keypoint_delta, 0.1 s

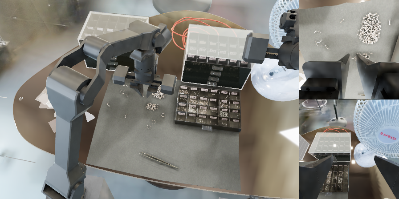R 306 426 430, 13 64 76, 99 0 -17, 85. L -16 662 469, -2 100 -3, 97 1 -23, 11. Camera 702, 0 83 56, 100 0 0

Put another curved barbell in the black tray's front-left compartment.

R500500500 L536488477496500502505500498
